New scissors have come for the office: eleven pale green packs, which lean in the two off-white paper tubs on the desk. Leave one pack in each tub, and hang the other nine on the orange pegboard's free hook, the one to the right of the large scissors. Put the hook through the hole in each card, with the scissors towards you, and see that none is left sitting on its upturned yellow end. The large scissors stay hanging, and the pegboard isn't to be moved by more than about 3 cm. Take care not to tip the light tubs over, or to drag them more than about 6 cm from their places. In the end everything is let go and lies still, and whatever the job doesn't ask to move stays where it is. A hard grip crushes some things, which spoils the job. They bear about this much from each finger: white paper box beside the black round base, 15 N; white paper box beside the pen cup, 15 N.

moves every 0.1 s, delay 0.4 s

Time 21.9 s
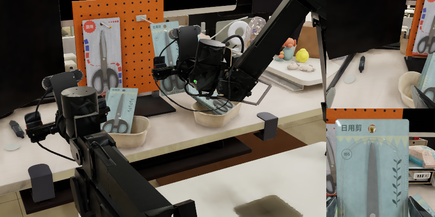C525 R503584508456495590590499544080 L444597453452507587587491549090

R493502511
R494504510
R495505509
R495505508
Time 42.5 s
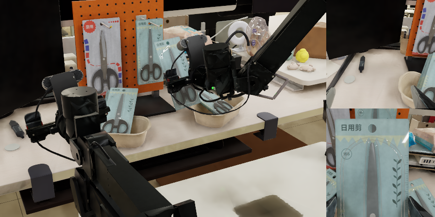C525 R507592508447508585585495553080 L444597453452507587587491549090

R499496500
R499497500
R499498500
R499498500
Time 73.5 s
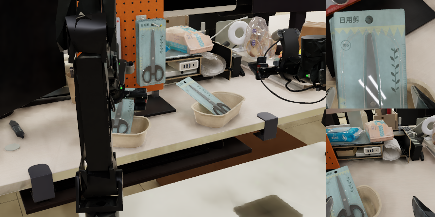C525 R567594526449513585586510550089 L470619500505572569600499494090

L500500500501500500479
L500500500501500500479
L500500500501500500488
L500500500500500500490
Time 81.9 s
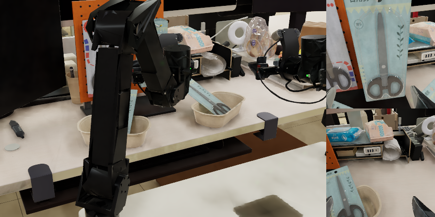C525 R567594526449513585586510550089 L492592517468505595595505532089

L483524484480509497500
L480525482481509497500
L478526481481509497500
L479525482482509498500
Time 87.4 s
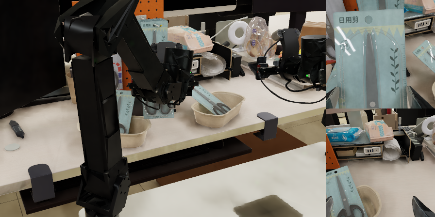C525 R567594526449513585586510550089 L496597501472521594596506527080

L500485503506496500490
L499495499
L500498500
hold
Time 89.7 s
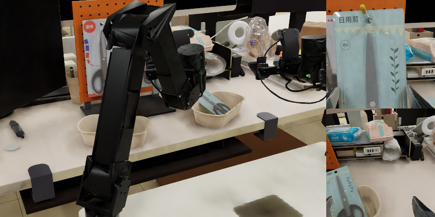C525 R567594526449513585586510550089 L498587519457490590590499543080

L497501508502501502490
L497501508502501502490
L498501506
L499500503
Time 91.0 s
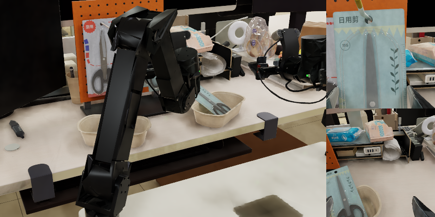C525 R567594526449513585586510550089 L495587524458484589590499543084

L490515488485507497500
L488520490482509497500
L487521490481510497500
L487521490481509497500
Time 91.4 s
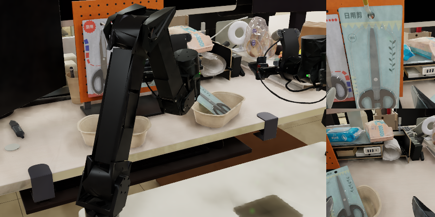C525 R567594526449513585586510550089 L496589519461490592592502539089

L487522489481509497500
L487523488481509497500
L484524486481509496500
L481525485481509497500
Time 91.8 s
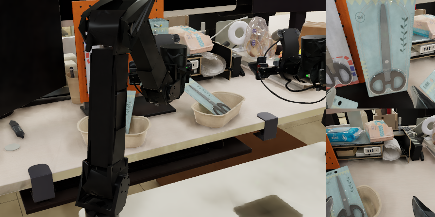C525 R567594526449513585586510550089 L491594515471511595596506528089

L478527483481509497500
L476528482481509497500
L477526482482509498500
L481522484484508498500
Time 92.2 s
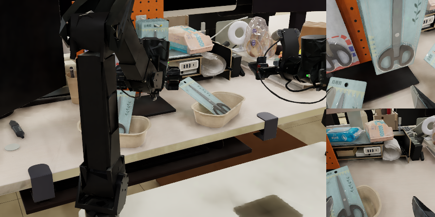C525 R567594526449513585586510550089 L485601511483533593599506516089

L486518487487507499500
L493509493493504499500
L494507494495503500500
L493506495495503500500
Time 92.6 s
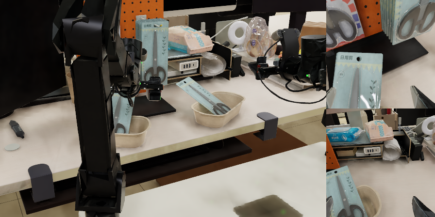C525 R567594526449513585586510550089 L476610505494553584600503505089

L491507494494503500500
L493506495495502500500
L494507495495502500500
L495506496496502500500
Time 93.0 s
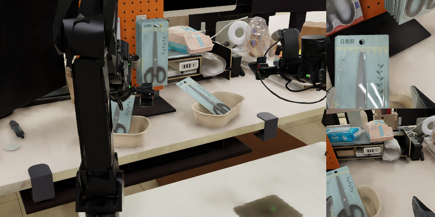C525 R567594526449513585586510550089 L473614502500561579600501499089

L495506496496502499500
L495506496496502499500
L496505497497501500500
L499503498
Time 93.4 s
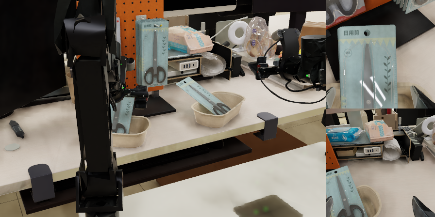C525 R567594526449513585586510550089 L470616500503566575600500496089

hold
hold
hold
L500504501
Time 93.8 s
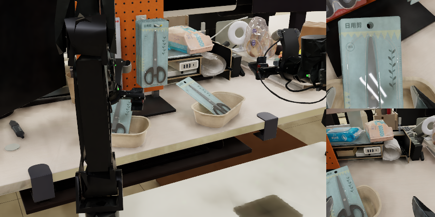C525 R567594526449513585586510550089 L468618499505568573600499494089

L499507502
L499507504
L499505504
L500505503
L500505503
L500505503
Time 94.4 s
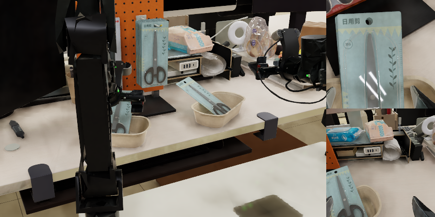C525 R567594526449513585586510550089 L468619499505569572600499494089

L499503502
hold
hold
hold
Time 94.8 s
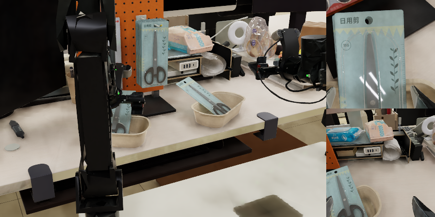C525 R567594526449513585586510550089 L468621500505569572600499494089

hold
L500501500500500500480
L499501500500500500480
L500501500500500500488
L500500500500500500490
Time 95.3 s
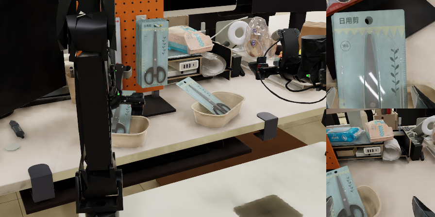C525 R567594526449513585586510550089 L468622501505569572600499494089

L500500500500500500490
L500500500500500500490
L500485500503498500490
L500469501506496501490
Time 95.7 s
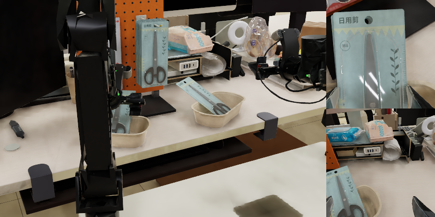C525 R567594526449513585586510550089 L468622501505569573600499494080

L502461500510494501490
L505463500512493501490
L509470497514491501490
L511474495516490502490
L515475496518489502490
L516474497519487501490
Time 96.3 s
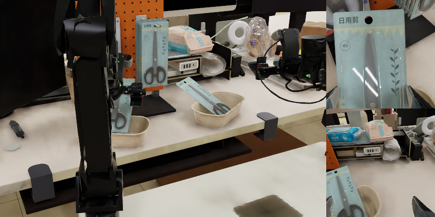C525 R567594526449513585586510550089 L469612500500563578600502498080

L523474501520487501490
L528475504520487501490
L519482504514491500490
L519485504512491500490
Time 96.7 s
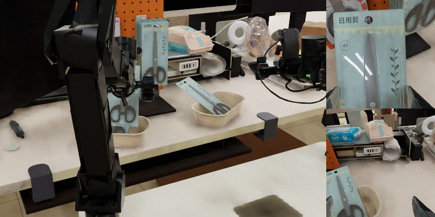C525 R567594526449513585586510550089 L475605498489548587599506509080

L525485506513491500490
L530485506513492500490
L526478509515491500490
L523477509515490500490
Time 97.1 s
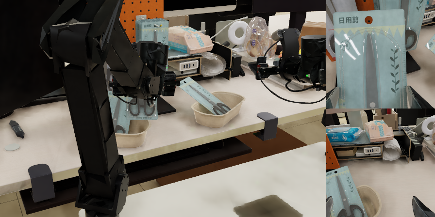C525 R567594526449513585586510550089 L485599499478530593598506521080

L520478509514491500490
L511484505509494500490
L510476510511493500490
L514467516515491501490
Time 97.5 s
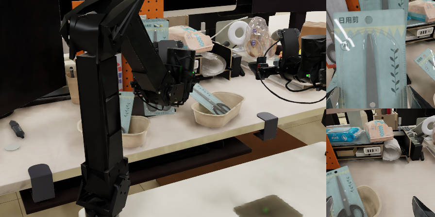C525 R567594526449513585586510550089 L496596502469516594595505531080

L511473512512494501490
L503485504506497500490
L499494500
L500497501
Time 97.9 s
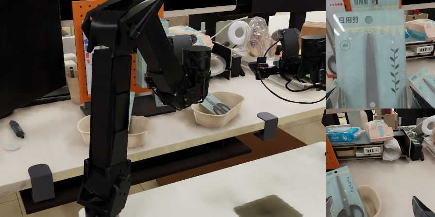C525 R567594526449513585586510550089 L502589507461503592592502539080

L500497501
L500497501
L500498500
hold
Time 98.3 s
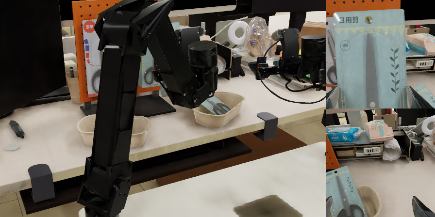C525 R567594526449513585586510550089 L504585508457496590590500543080

hold
L496499505
L492500509
L493501511
L496504510
L498505509
L498506509
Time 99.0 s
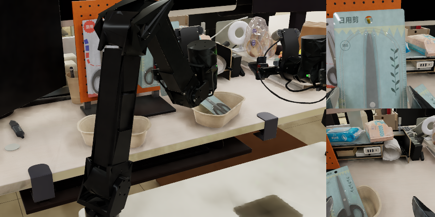C525 R567594526449513585586510550089 L503584509457495590590499543080

L497507510
L497507511
L496505513502501501490
L495503514504501501490
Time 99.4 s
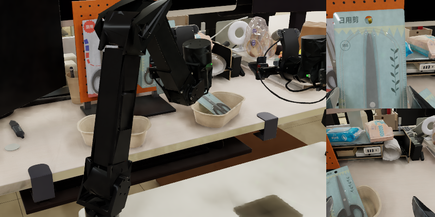C525 R567594526449513585586510550089 L500585513457495590590500543080

L496501512505501502490
L497500510504500502490
L498500508503500502490
L498500508503501501490
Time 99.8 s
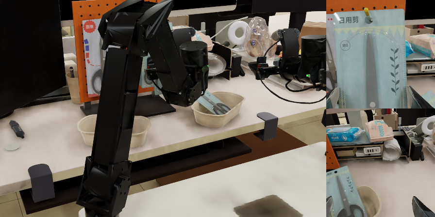C525 R567594526449513585586510550089 L498587517457494590590499543080

L497500508503501501490
L497500508503501501490
L499500506
L501500503
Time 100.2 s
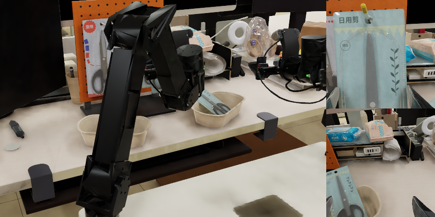C525 R567594526449513585586510550089 L497587520456489589590499544080

hold
hold
hold
L501501500500501501514
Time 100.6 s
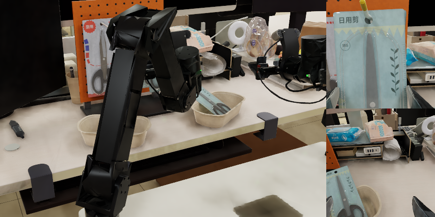C525 R567594526449513585586510550089 L495587523457486589590499544080

L501500499500501501510
L502503490498502500508
L503506482495502500500
L498509481491504499500
L492514485487507497500
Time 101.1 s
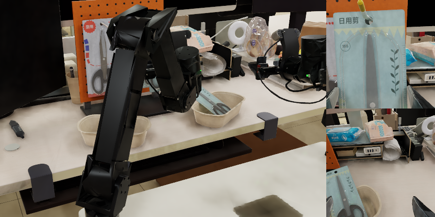C525 R567594526449513585586510550089 L496587523457486589590499543084

L486520489482509497500
L484524490480510497500
L485526490479510497500
L485527489479510497500
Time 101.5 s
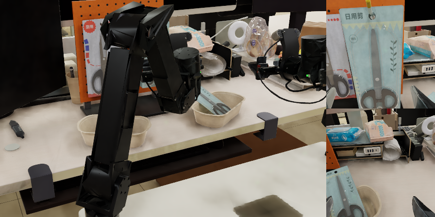C525 R567594526449513585586510550089 L496589517462492592592502539089

L483528488479510497500
L480529486479511497500
L477530484479510497500
L475530483480510497500
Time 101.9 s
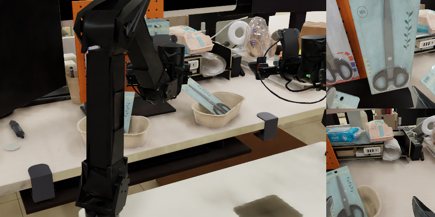C525 R567594526449513585586510550089 L490595513473515595596506526089

L483523487486507498500
L484521487487507498500
L483520487487507499500
L480520487487506499500
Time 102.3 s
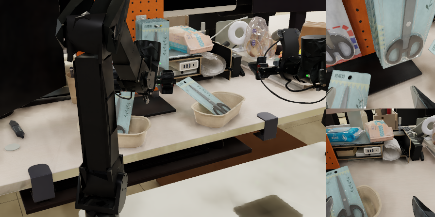C525 R567594526449513585586510550089 L482604509487539591599505512089

L489513491491504500500
L492509493493504500500
L491508494494504500500
L490509494494503499500
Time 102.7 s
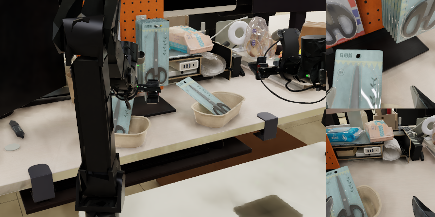C525 R567594526449513585586510550089 L475612504496553584600502503089

L492509494494503499500
L494508495495502500500
L494507495495502500500
L495507495496502500500
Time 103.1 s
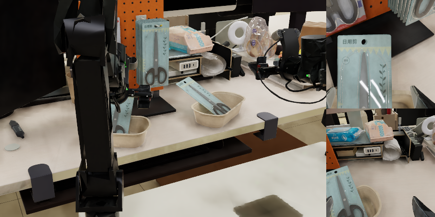C525 R567594526449513585586510550089 L471615502501560580600501498089

L494507495496502500500
L495507496496502500500
L497505497496501500500
L499503498
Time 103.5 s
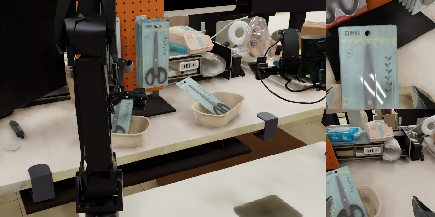C525 R567594526449513585586510550089 L469617500504564577600500495089

L500502498
L500502498
L499502499
L499502499
